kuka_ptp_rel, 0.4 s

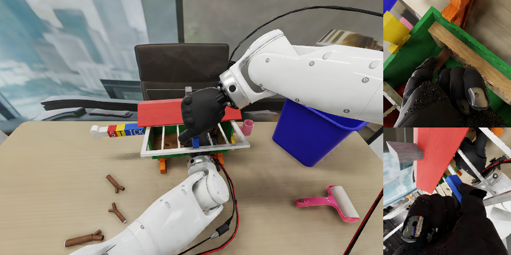R joints -1 -55 -5 -79 -83 -48 -36, 479 -10 259, 19 0 -98, 6 -100 1, 10, tips -14 -142 199, -12 -155 192, -21 -125 110, -6 -125 109, 8 -117 98. L joints 58 -99 -34 -44 8 20 53, 604 -79 126, 68 -71 -19, 71 70 -4, 17, tips -9 130 203, -1 154 195, -19 123 108, -9 124 94, 8 116 92. Camera 166 -8 612, 69 1 -72, 1 -100 0

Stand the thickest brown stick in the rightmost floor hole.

R: GRIP(0.0)
L: PTP_REL {A1 -0.17, A2 -0.53, A3 0.03, A4 1.69, A5 -0.04, A6 -1.21, A7 0.37}
L: GRIP(0.0)
